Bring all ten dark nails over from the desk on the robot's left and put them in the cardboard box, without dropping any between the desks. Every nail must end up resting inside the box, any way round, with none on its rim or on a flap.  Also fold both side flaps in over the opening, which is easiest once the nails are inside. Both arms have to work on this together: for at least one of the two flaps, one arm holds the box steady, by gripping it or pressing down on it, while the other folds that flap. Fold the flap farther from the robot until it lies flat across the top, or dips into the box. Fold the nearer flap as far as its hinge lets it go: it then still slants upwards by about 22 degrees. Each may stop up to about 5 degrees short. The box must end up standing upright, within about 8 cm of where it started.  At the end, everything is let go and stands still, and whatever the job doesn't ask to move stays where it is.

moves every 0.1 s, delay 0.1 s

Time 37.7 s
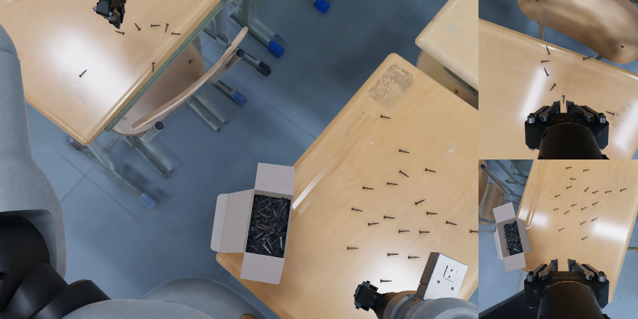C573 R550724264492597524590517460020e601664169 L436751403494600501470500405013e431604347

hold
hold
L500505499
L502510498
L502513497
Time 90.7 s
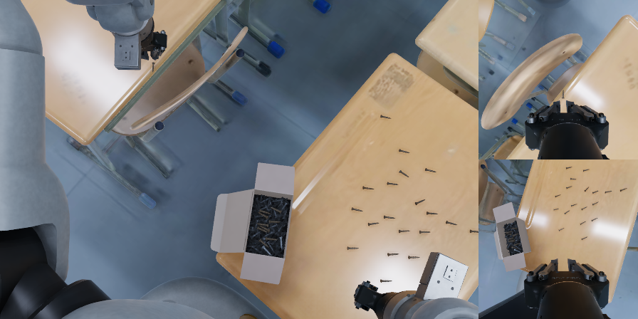C573 R550724264492597524590517460020e601664169 L454751383500598518400500499013e448589344

hold
L499506500
L498511500
L499513499
L500512501
L501509501
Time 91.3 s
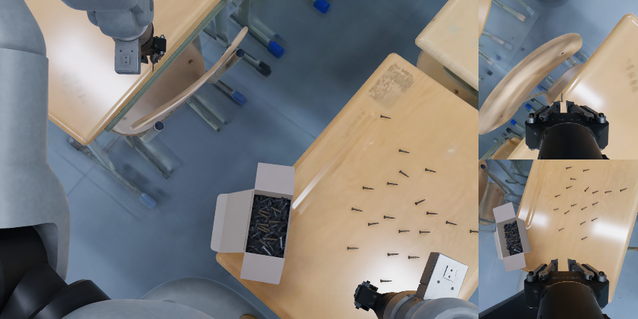C573 R550724264492597524590517460020e601664169 L453756383500598517400500499013e448592345

L501505501
L502503501
L501502500
L501502500500500500495
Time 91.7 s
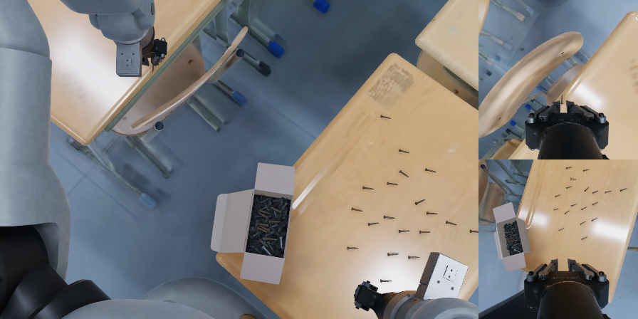C573 R550724264492597524590517460020e601664169 L453757383500598517400500499013e448594345

L501502500500500500495
L501502500500500500488
L502501500500500500490
L502499499500500499495
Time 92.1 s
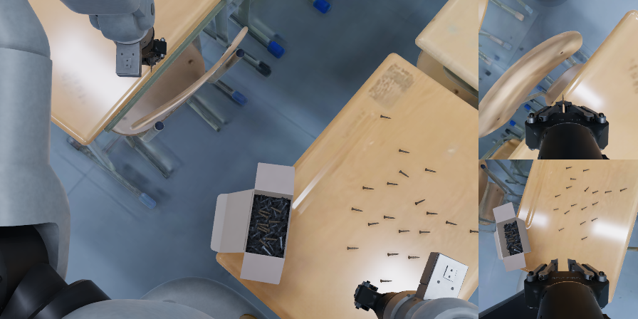C573 R550724264492597524590517460020e601664169 L453757383499598518400500499005e448594345

L502498499500500499495
L501498499500500500495
hold
hold
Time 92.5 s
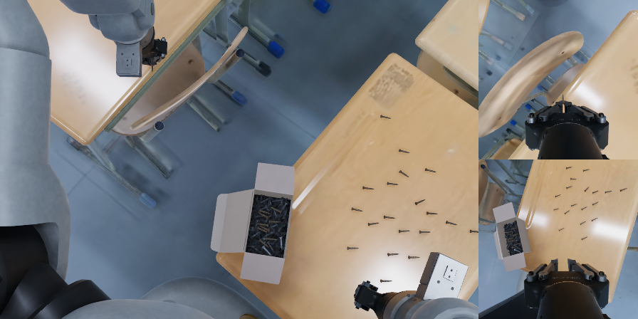C573 R550724264492597524590517460020e601664169 L453757383500598518400500499005e448594345

hold
L500492499
L500484500
L503470495499498499495
L505460491498496499495
L516459474497491498495
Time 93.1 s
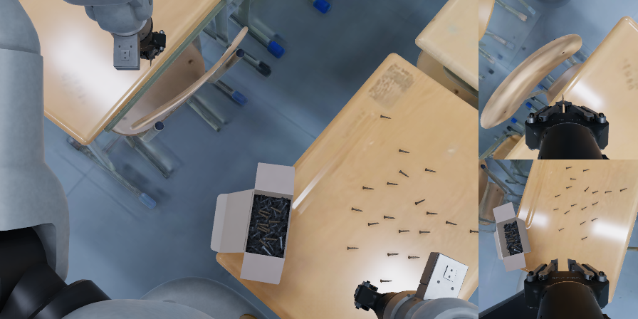C573 R550724264492597524590517460020e601664169 L454748383500598517400501497005e446586342

L525462458496487498495
L532477444494486497495e486477487
L536490440494485496495e485491494
L537498437493483495495
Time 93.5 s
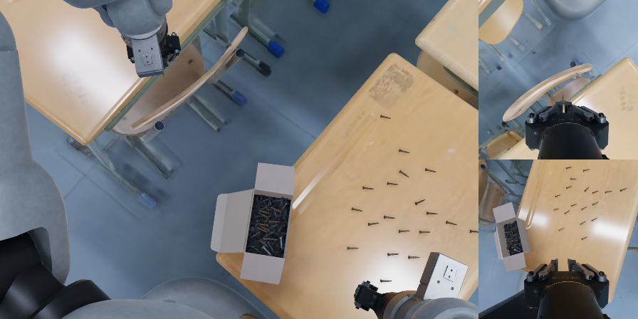C573 R550724264492597524590517460020e601664169 L466735364501599511404504473005e443574336

L538499438493482495495
L537499439493481496495
L536500438493481496495
L536500438493481495495e489521511
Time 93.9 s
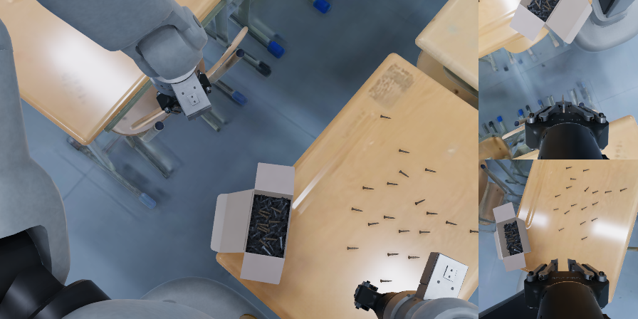C573 R550724264492597524590517460020e601664169 L481735340505600504416506446005e440577338

L536500438492481495495e491525513
L537500438492481495495
L537499440493482496495
L536500439493483496495e523524510
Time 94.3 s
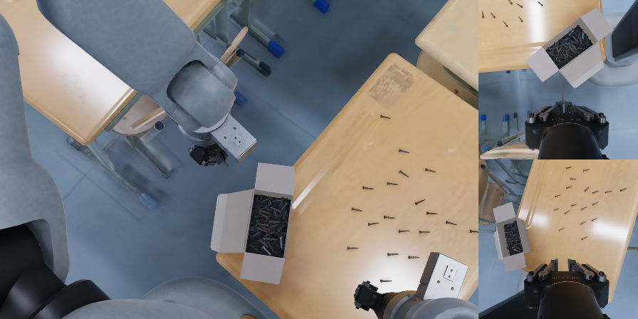C573 R550724264492597524590517460020e601664169 L496735316511599497437504423005e441587342

L537501440494484496495e532522509
L531506446495486497495
L527511452495487497495
L519518466496489497495e539520501
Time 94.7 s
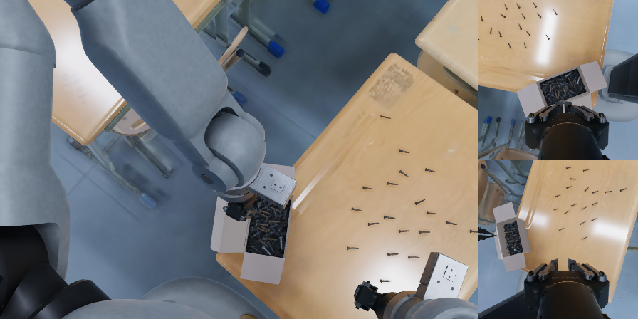C573 R550724264492597524590517460020e601664169 L508736297517598493455502411005e451596346

L514522476496492497495e539513497
L505520492499496500495
L501514498
L502507501
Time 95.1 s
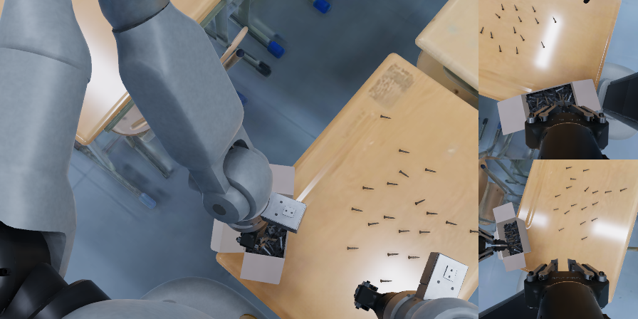C573 R550724264492597524590517460020e601664169 L513744289520598491463499407005e463602346

L502502501e507496497
L502500501e507495497
hold
hold
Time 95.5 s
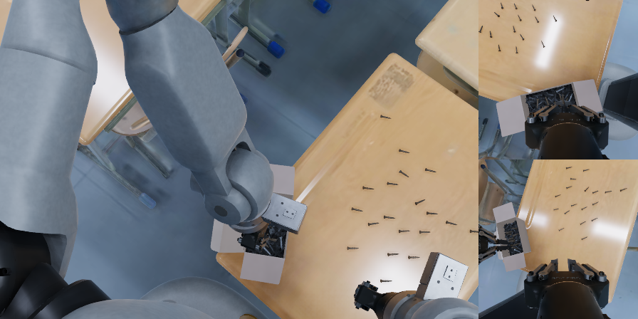C573 R550724264492597524590517460020e601664169 L513745289520598491463499407005e465602345

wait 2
L500500500500500500514
L500499500500500500507
R495501504499498499500e509491513 L500493500499500498505
R489502509499496498500e511492525 L500486500498500496500e492482498
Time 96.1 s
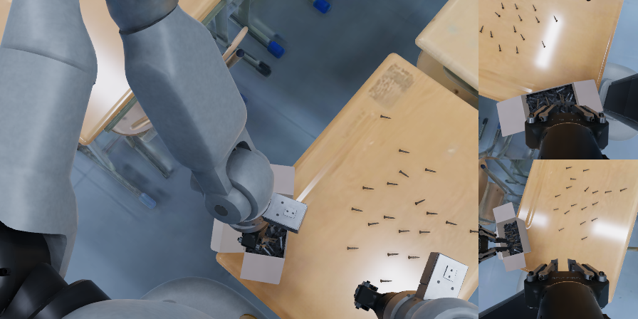C573 R550724265493597524590517460020e601664171 L514744289521597491464499407012e463601345

R480504519499495497500 L495480512496499491500e463477501
R472506526498494497500 L491478524495500486500
R461508535498492497500e506496581 L482489540493498484500
R458511541498492495500e502486592 L480498550492498482500
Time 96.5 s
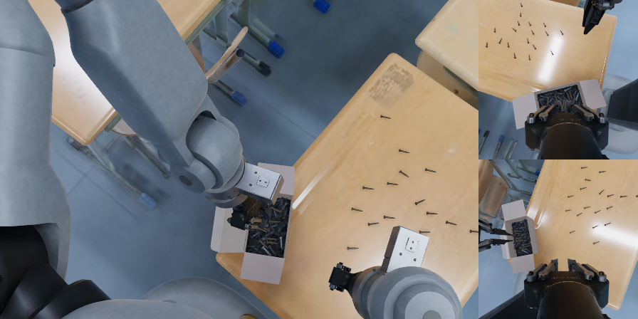C573 R540726273494598521593513466020e603665189 L512736296537592485463499407012e445595345

R462515539498492495500 L479506556492497481487
R466517534497492495500 L482508554493497480487e429527487
R477520525497493495500e486491553 L484515542493497481494e450536491
R485521519498493496500e489487541 L486521530493497482500
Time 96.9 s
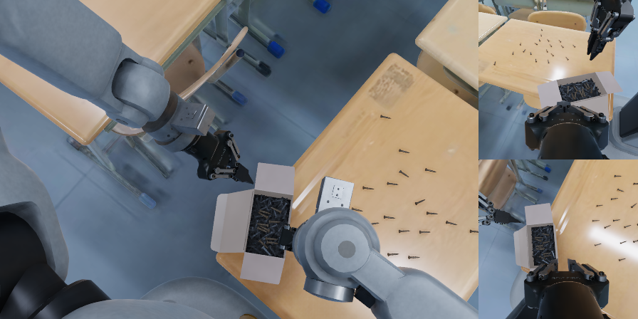C573 R523733288499599517597505478020e599663220 L505738316566571474464498407000e414603342

R496518510498495496500 L489519517495498486500
R499513504498496496500 L493515511496498488500
R500506502499498498500e500488512 L498508505498499493500
Re503487508 L497506504e495508498
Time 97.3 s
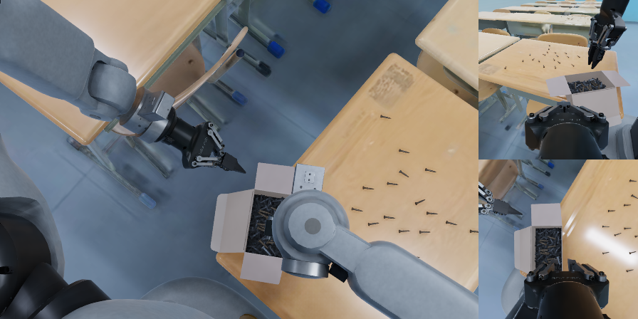C573 R521739290502599515599501483020e596660229 L502744320577556471466498406000e409614342

R503499502 L502499501e494503498
hold
hold
hold
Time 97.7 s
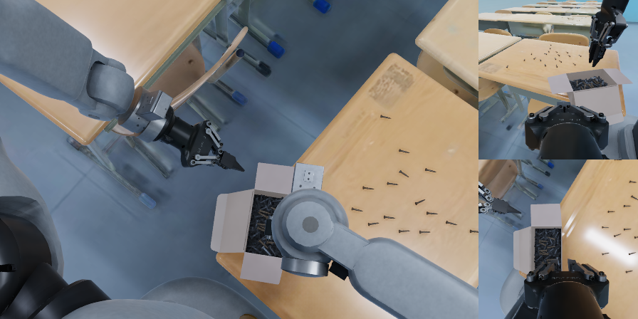C573 R522739291502599515599500483020e597657231 L503743320578556471466498406000e409616341

R499508501 L502502498
R500515502 L504504497
R500518501e501489508 L509507497
R500518501e502483512 L513509497e510510504
R504512502 L516510497e512512505
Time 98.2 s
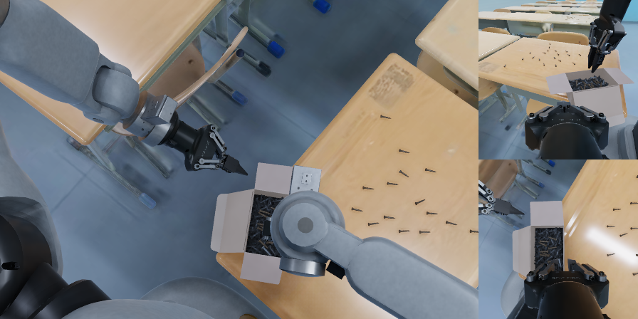C573 R521744291501599515599501483020e597656232 L505745319577556471466498406000e412617343

R503508501 L516511497
R501503501500499500488e501487508 L514509498
R500501500500499500488e502483510 L511507499
R503499501501500499484 L507505500
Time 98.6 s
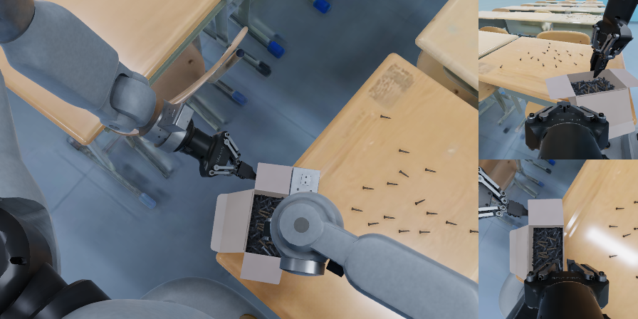C573 R522747292502599515599501484012e597652235 L511749317577556471466498406000e418621345

R500500500500500500491 L505503500
L502502501
Re500494504 L502500502
Re500494504 L501500502
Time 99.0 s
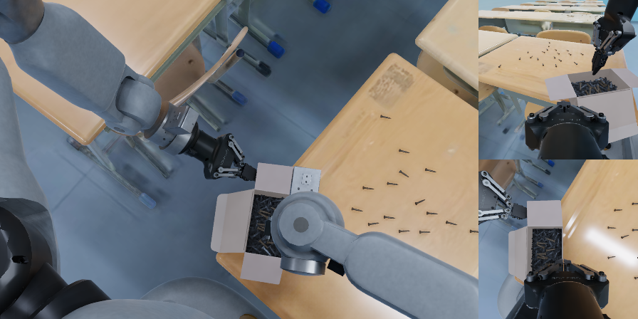C573 R522747292502599515599501484002e597650236 L513751317577556471466498406000e420622346

hold
hold
hold
L501496501
L501493501
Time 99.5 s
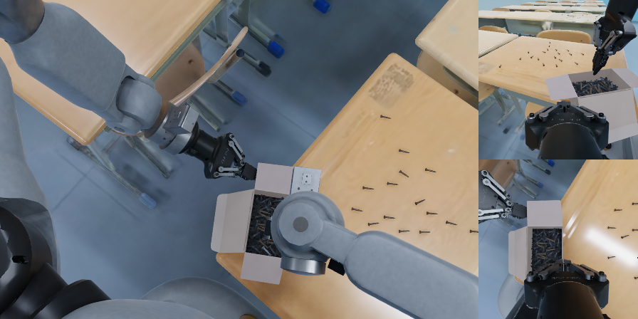C573 R522747292502599515599501484002e597649237 L513750317578556471466498406000e420622346

L500486501
L499481500
L500478496
L500478491
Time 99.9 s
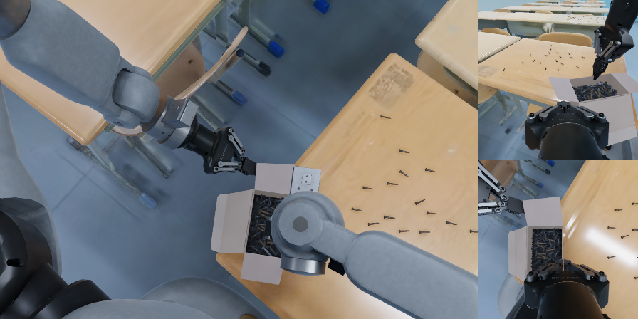C573 R522747292502599515599500484002e597649237 L513745318577557472467499406000e415618344

L499480485
L498482482
L498487479
L498491477
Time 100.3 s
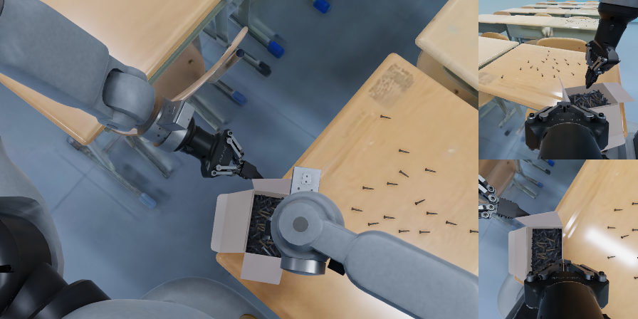C573 R522747292502599515599500484002e597649237 L512738313578556472466499406000e409615341

L496499476
L496505477
L500512481
L506514485
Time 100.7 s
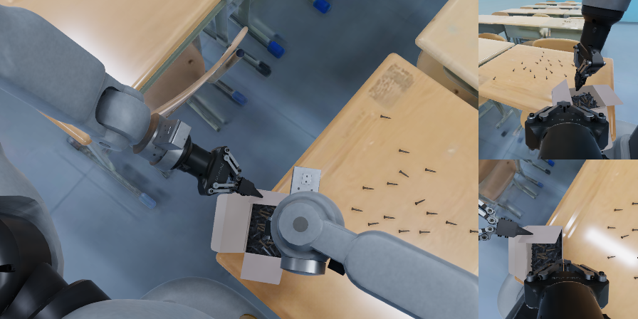C573 R522747292502599515599500484002e597649237 L511738305578556472467499406000e408616341

L507514492
L504513497
L502509500
L501506500e513501504
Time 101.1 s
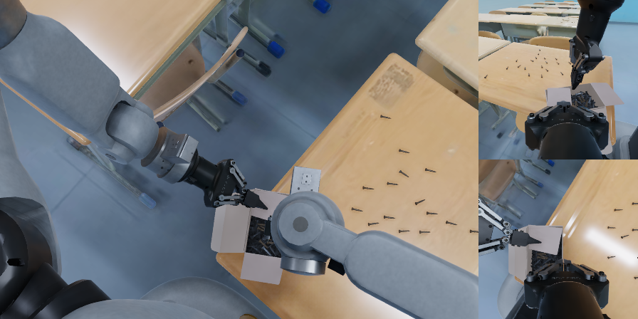C573 R522747292502599515599500484002e597649237 L514743302578556471466498406000e416620344

L501503501e510499503
hold
hold
hold
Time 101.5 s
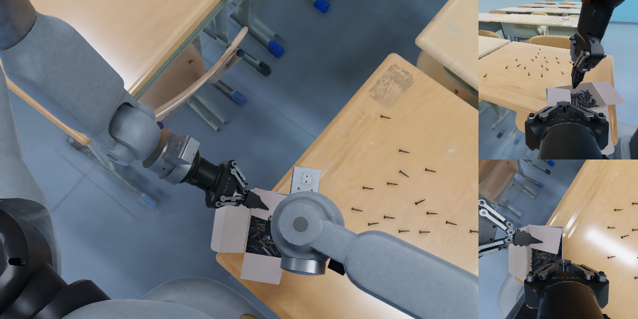C573 R522747292502599515599500484002e597649237 L514744302578556471466498406000e418619345

hold
R500500500500500500514 L494495501
R500500500500500500507 L489490501500501500500
L477484494499502500500
R502500502 L469479489499503500500
R503500505e499492506 L469486473
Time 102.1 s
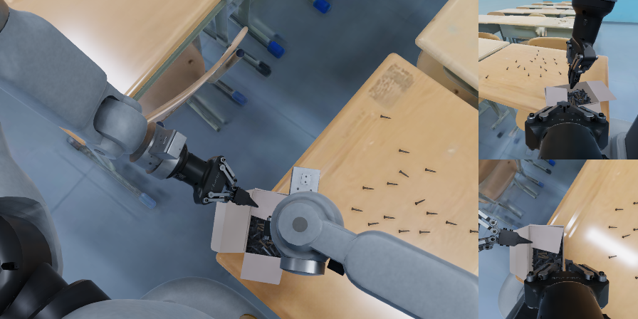C573 R522747292501599515599501484008e597649237 L507740302577556469464498407000e410616342

R503500507e499491507 L476493461500502500500
R504500509 L479500452499503500500
R503500509 L484504453
R502500506500500499492 L494513454499502500500
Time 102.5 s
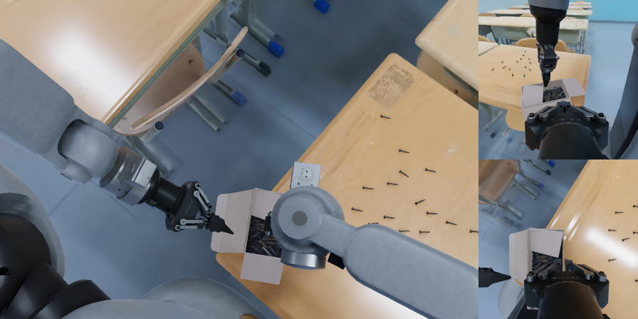C573 R522747294502599515599501484008e597647239 L497738287576556467461499408000e400617337

R501499503501500499492 L505518457499503500500
L518521471
L524523485e563526520
L522518496e557517515
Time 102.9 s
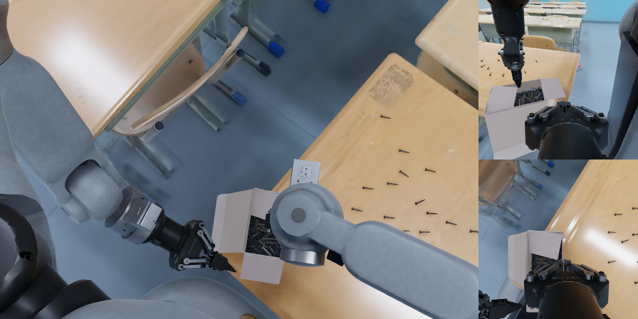C573 R523747295502599515599500484002e596646240 L503747273575556465460498409000e416627344

L514513496
L506501498
L502489500e512487504
L501480500e510479504
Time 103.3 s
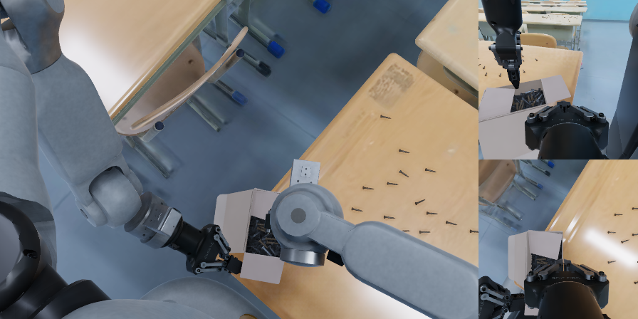C573 R523747295503599515599500484002e596646240 L506749273575556465459498409000e428630347

L502476499
Re500495502 L502477503
Re500495502 L502480508
L502484513
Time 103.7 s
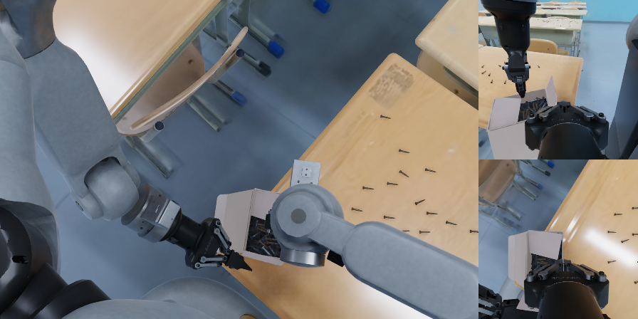C573 R523747295503599515599500484002e596646240 L506741274575556465459498409000e428622348

L503487516
L504493518
L504498520
L503504520
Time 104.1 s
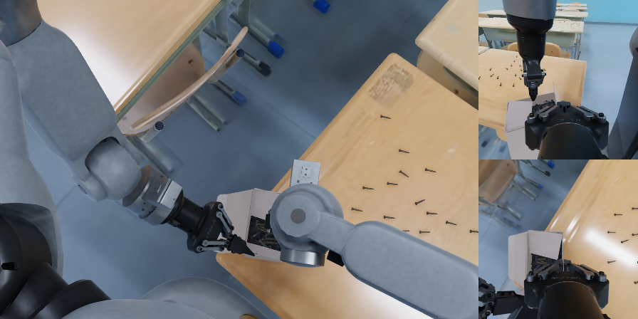C573 R523747295503599515599500484002e596646240 L507737281575556464458498409000e425615347

L503508518
L502509512e492506499
L501509509e490508498
L500507506
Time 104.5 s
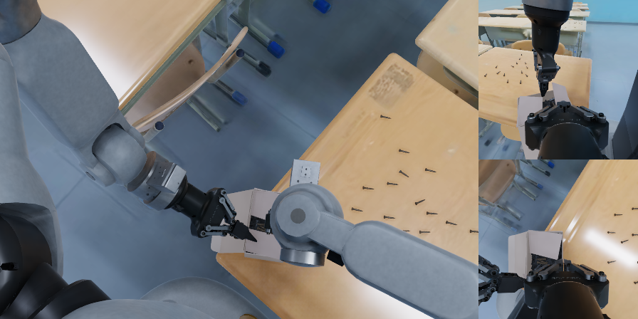C573 R523747295503599515599500484002e596645240 L508740287575556465459498409000e424615347

L501505504
L501502501
hold
hold
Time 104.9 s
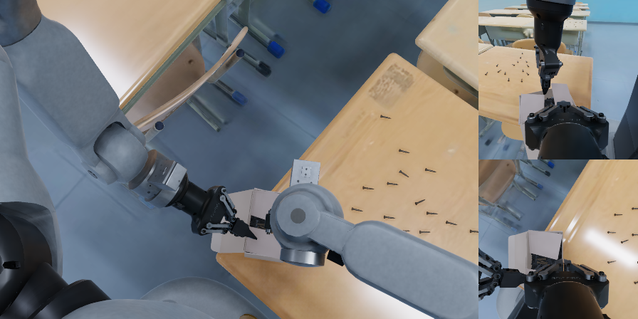C573 R523747295503599515599500484002e596645240 L509741288575556465459498409000e423615346

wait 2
R501500501500500500514 L500496501
R501500500500500500506 L499490501
R501496499 L490486508
R501494498 L480485513
R501485499 L474492520500501500530e455488483
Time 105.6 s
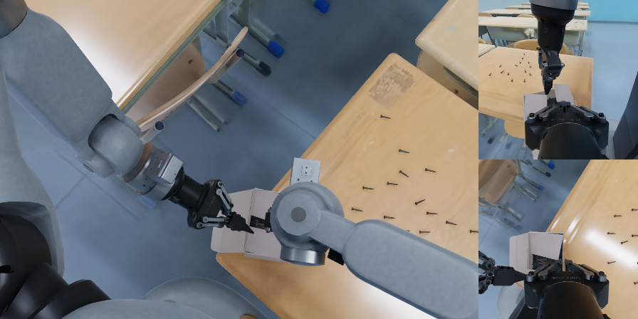C573 R522745295502599516599500484006e596644240 L506737291575556465459498409000e418612345

R502479498 L472498524500501500530e453495480
R508472499 L476501525500499500524
R514469498 L481500519500499500508
R528475497 L487500511e479501488
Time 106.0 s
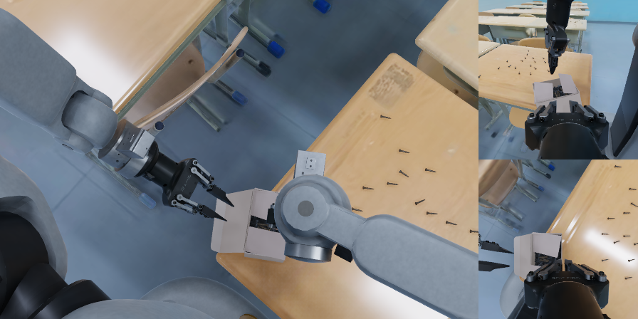C573 R524736295502599515599500484006e599639239 L495736299574556464458498409028e404609338

R539483495 L492500507e477505488
R539491495499501500524e518475475 L497499503
R531495496499501500524e513476481
R522499496500500499517 L499500498
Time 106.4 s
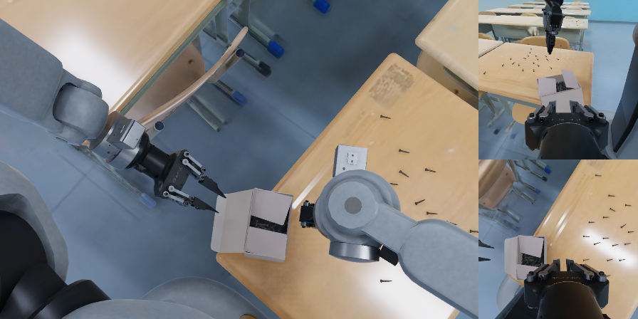C573 R536729294502599516599501484019e605631231 L492736302575557465459498409029e398609335

R515500496 L499500498e486507492
R507501496 L499499498e486507492
R504502498e501494500 L502498500
R502502498e500494501 L501499498
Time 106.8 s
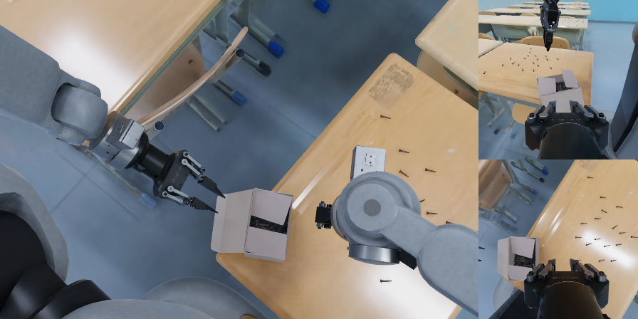C573 R541729294502599516599501484029e607627228 L492736302575557465459498409029e395610333

R502501498 L500500497
R501502498
R501502498
R501502498
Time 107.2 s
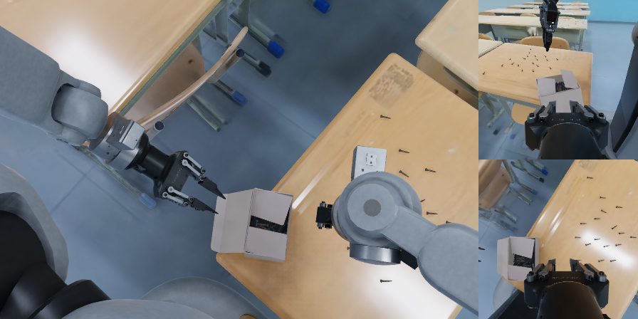C573 R541728294502599516599500484029e607626228 L492736302575556465459498409029e395611333

R500501498
hold
hold
hold
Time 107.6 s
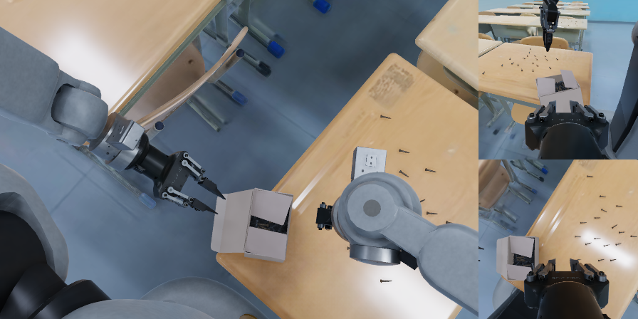C573 R541729294502599516599500484029e607626228 L492736302575556465459498409029e395611333

hold
hold
hold
hold
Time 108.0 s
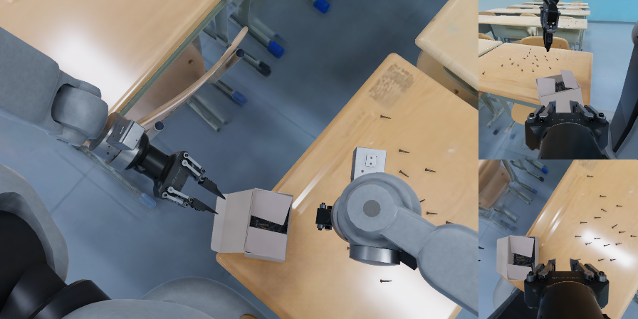C573 R541729294502599516599500484029e607626228 L492736302575556465459498409029e395611333

hold
hold
hold
hold
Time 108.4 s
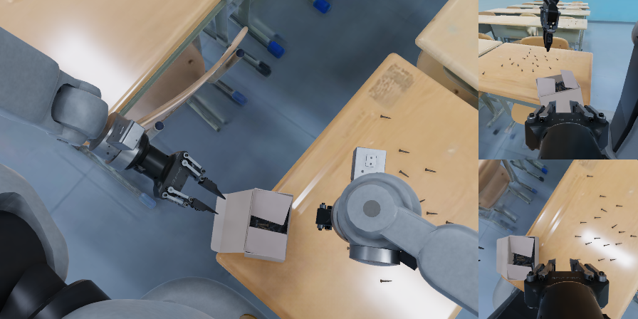C573 R541729293502599516599500484029e607626228 L492736302575556465459498409029e395611333

done
